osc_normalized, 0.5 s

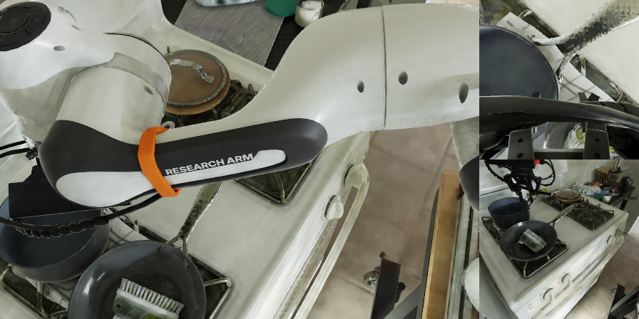R 708 215 158, 4 0 -100, -87 -48 -4, 42. Camera 380 452 785, 20 -51 -84, -93 -36 0

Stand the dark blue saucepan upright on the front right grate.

[0.000, 0.002, 0.001, -0.004, -0.001, 0.000, 0.05]
